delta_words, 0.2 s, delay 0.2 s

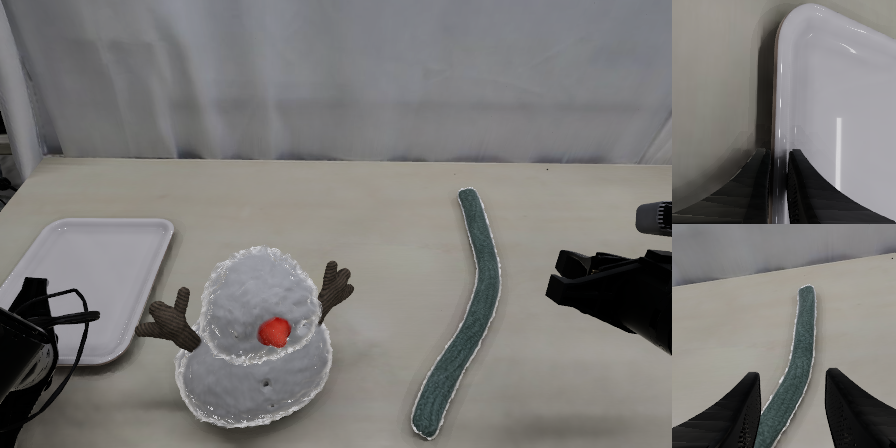R 264 327 320, -13 42 90, 99 16 7, 33. L -331 472 286, -40 79 46, -2 -51 86, 9. Camera 498, 2 66 75, 100 -3 0

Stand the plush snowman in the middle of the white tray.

R right 5 down 1 tipnear 1 cw 2 tipleft 1 open 1 L right 10 up 25 near 10 tipaway 2 tipright 1 open 18
